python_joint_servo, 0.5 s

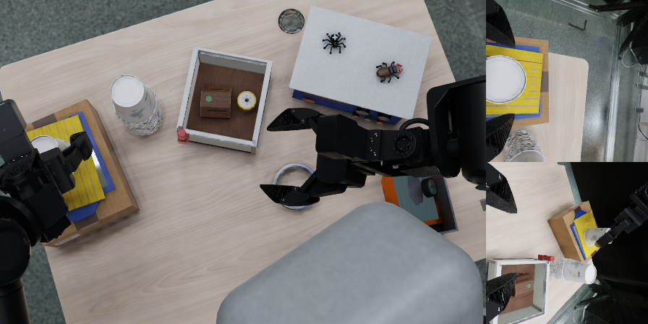R joints -58 -66 99 -131 -54 18 -8, 310 -34 212, 32 69 -64, 91 -42 0, 81. L joints -2 26 1 -111 68 70 47, 445 287 136, 51 5 -86, 9 -100 0, 88. Camera 157 50 1233, 15 -5 -99, -31 -95 0
right.servo_j([-1.012, -1.147, 1.734, -2.283, -0.941, 0.322, -0.142])
right.gripper.move(0.081)
left.servo_j([-0.032, 0.450, 0.016, -1.932, 1.185, 1.222, 0.822])
left.gripper.move(0.088)

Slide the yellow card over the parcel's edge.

right.gripper.move(0.082)
left.servo_j([-0.550, 0.387, -0.066, -1.285, 1.414, 1.456, 1.051])
left.gripper.move(0.048)
